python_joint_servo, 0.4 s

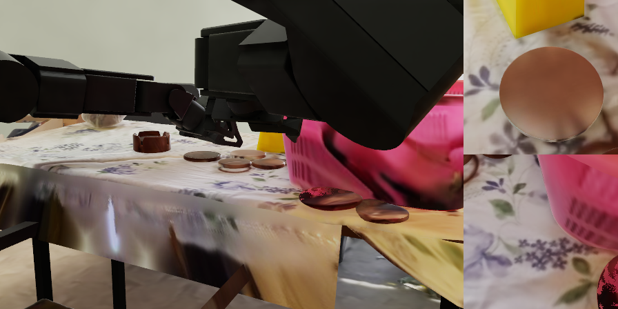R joints -16 45 56 -118 -40 -49 37, 390 -204 114, 75 13 -64, 17 -98 0, 99. L joints 35 4 -24 49 11 -1 -28, 629 10 47, 76 -30 -57, -37 -93 0, 99. Camera -320 -555 250, 85 49 -21, 50 -87 0
right.servo_j([-0.285, 0.787, 0.986, -2.067, -0.698, -0.849, 0.642])
right.gripper.move(0.099)
left.servo_j([0.607, 0.065, -0.423, 0.862, 0.188, -0.011, -0.489])
left.gripper.move(0.099)

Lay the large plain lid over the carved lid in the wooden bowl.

right.gripper.move(0.100)
left.servo_j([0.636, 0.087, -0.426, 0.785, 0.186, -0.013, -0.447])
